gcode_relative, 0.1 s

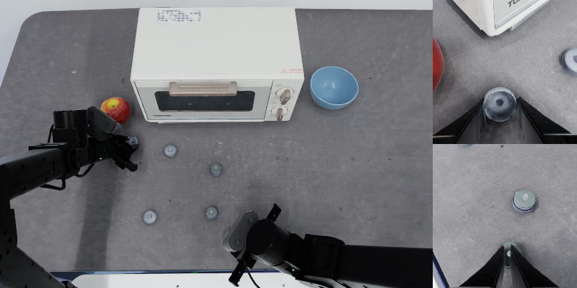R 152 -12 34, 39 54 -75, 82 -58 0, 6. L 382 232 20, 50 -44 -75, -66 -75 0, 30. Camera 5 23 779, 44 0 -90, -2 -100 -1

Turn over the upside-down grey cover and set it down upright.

T1 G91 G1 X0.6 Y-2.4 Z8.2 A-0.1 B0.1 C0.0 S14.0
T2 G91 G1 X-4.3 Y-3.6 Z10.7 A0.1 B-1.4 C0.5 S24.5
